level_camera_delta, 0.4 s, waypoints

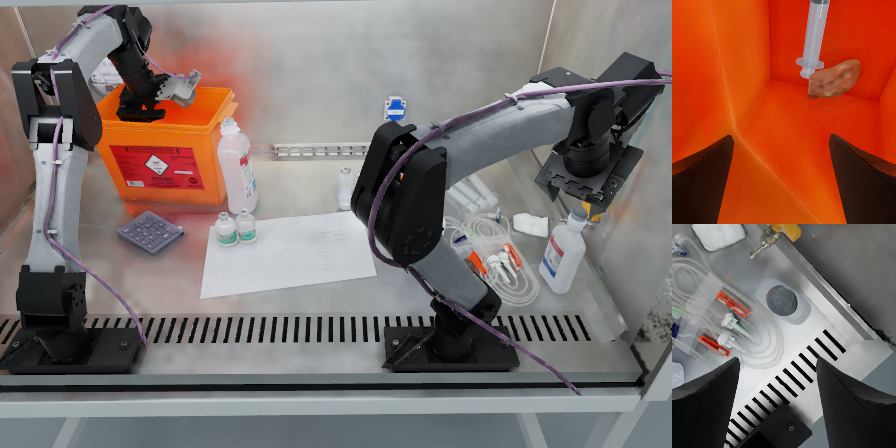R 374 461 602, 46 76 46, 71 0 -70, 58. L -433 515 985, 12 95 28, -9 29 -95, 73. Camera 681, 0 64 76, 100 1 0

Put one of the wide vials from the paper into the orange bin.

R500500500500500500501 L539386471527493498499
